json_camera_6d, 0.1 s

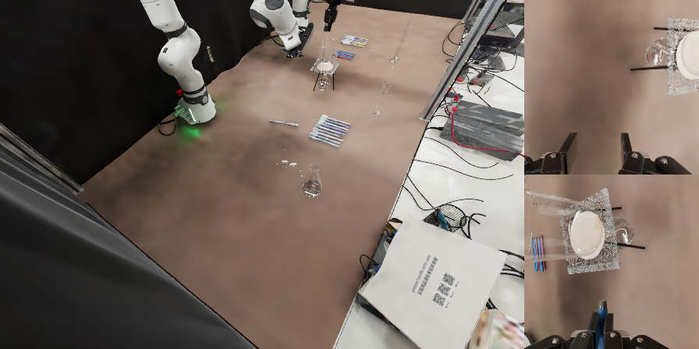R 185 -597 1172, 40 8 92, -46 88 13, 8. L 363 -808 1321, -12 80 59, -52 46 -72, 44. Camera 840, -8 -59 -81
{"right": {"position": [0.185, -0.597, 1.172], "rotation": [0.794, 0.472, -0.383, -0.461, 0.879, 0.126], "gripper": 0.008}, "left": {"position": [0.363, -0.808, 1.321], "rotation": [0.844, 0.391, -0.366, -0.523, 0.455, -0.721], "gripper": 0.044}}

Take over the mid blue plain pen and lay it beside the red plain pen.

{"right": {"position": [0.194, -0.667, 1.166], "rotation": [0.830, 0.413, -0.374, -0.323, 0.904, 0.280], "gripper": 0.000}, "left": {"position": [0.303, -0.811, 1.259], "rotation": [0.838, 0.399, -0.371, -0.499, 0.286, -0.818], "gripper": 0.044}}
